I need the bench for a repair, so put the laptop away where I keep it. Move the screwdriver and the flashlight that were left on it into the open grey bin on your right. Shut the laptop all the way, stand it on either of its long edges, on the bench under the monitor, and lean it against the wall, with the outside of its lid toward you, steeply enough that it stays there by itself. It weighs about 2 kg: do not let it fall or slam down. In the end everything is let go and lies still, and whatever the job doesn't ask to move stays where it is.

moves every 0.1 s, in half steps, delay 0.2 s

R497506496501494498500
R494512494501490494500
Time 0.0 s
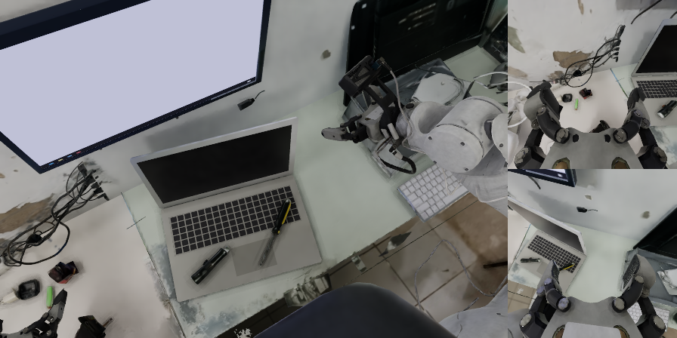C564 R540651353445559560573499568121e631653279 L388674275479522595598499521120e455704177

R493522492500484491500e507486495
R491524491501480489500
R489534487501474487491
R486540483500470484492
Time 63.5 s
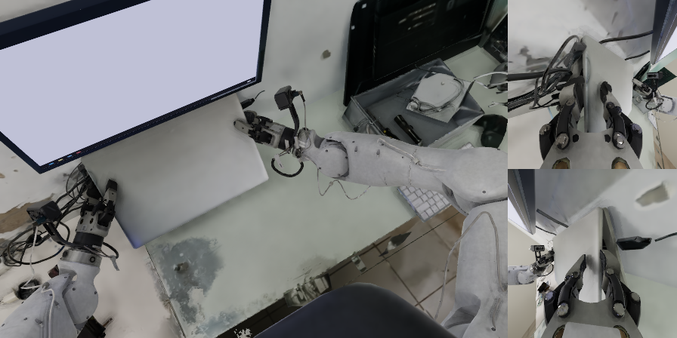C564 R487683372409494540530559575023e596642307 L414683335517493598580443482026e406626221

hold
R500502500 L500502500
R498504499 L500506500
R498506499 L500508500
R500510500 L500510500
R501512498 L501512498
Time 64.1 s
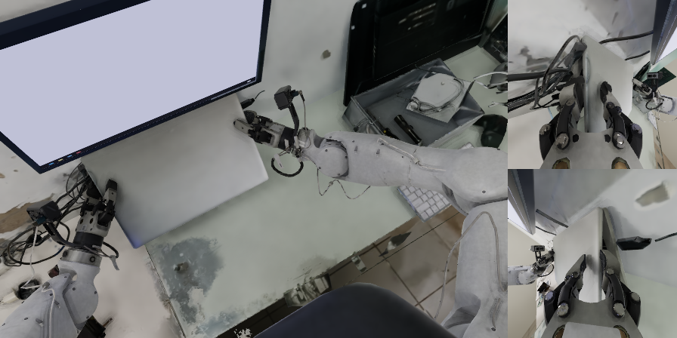C564 R487683372409494540530559575023e596642307 L414684335517492598580443482026e407626221

R501514498 L501514498
R501512498498500499514 L501514498497500501514
R501512498499500497509 L502514496497500501509
R502512496499500497507 L502512496496500500507
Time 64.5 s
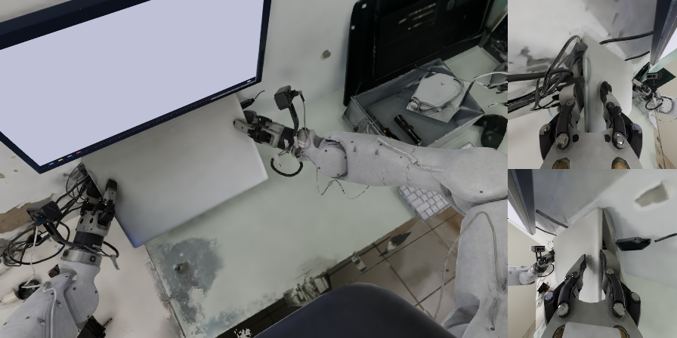C564 R486683372409493540529559575023e596642307 L414684335517491598580443481026e407627222

R504512497 L497516494
R504512497 L497516494
R504510500 L497518494
R503508499498500499509 L497514494497500501509
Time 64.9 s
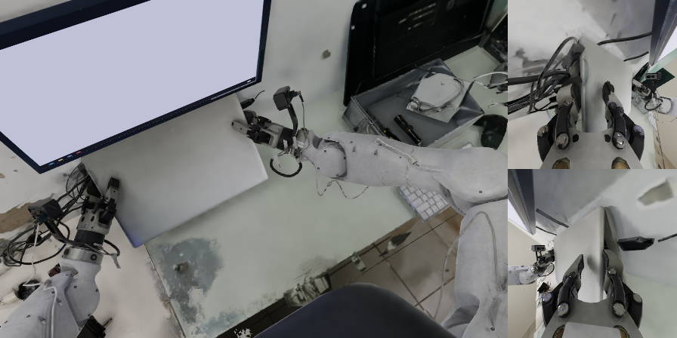C564 R486683372409494540529559576031e595642308 L415683336518491598580443481035e407627222

R503506499500500500509 L497510496498500499509
R502502501500500500506 L498506499498500499506
hold
hold
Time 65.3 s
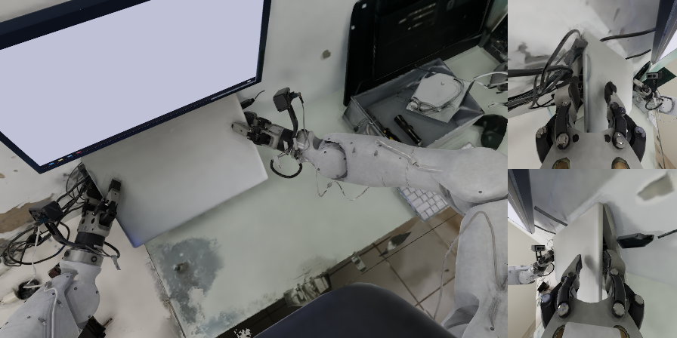C564 R486684372408494540529559575039e596642307 L414685335518493598580443481042e407627222

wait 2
R521498503 L486498483
R541496504 L473498469
R553496504502502496500 L468496458
R550492496504500493500 L471494452
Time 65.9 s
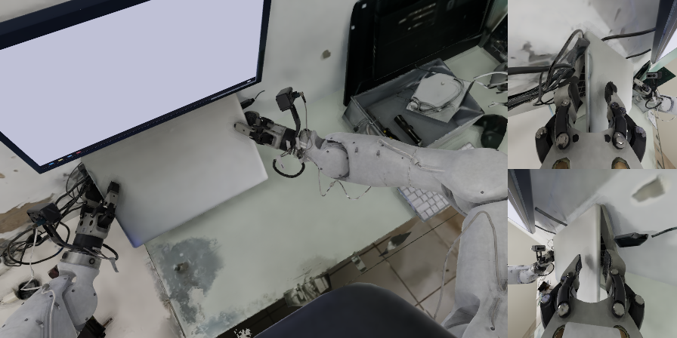C564 R489684372409494540529559575040e597642307 L412685333518493598580442481043e406627220

R536490483508500486486 L484490441500500500505e472488443
R523486474512502479486 L498488433500498500505e470486431
R512484470511500481491 L504486438
R508484473510500482487e538492477 L508484440501500498507
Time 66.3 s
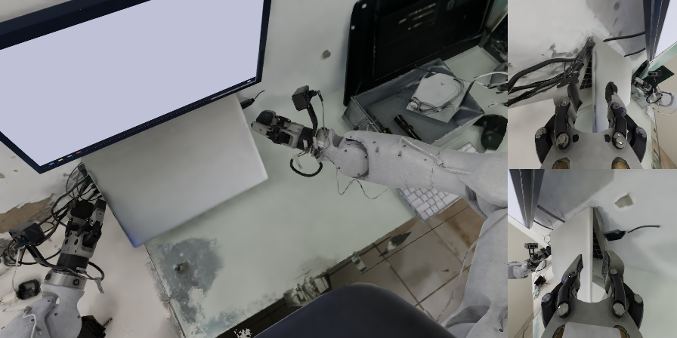C564 R498684371409501541535553577032e606639303 L408684322518494598580443482046e401624211

R506488472511502481489e538496477 L507484433500500500506
R505484471511500481493 L506484430
R495490468512500477493 L508484431501500498505
R490498469513502475493 L508484431501500498505e486502413
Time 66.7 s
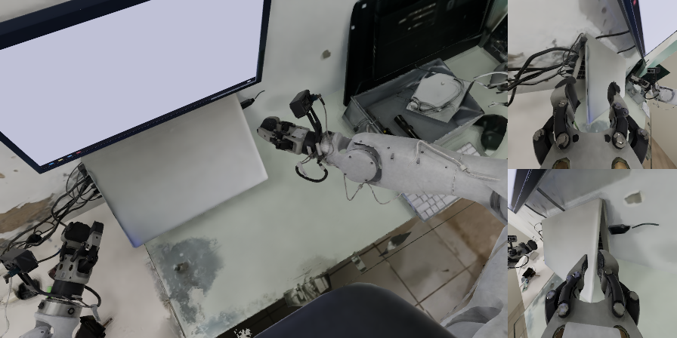C564 R501683365410512543544541580016e613637299 L409682309517493598580443482053e397621199

R487502470511500481500 L505488446e489506424
R475510470512500479500 L502486458
R466520470512500474500 L506488464
R467516468508496482500 L504492472
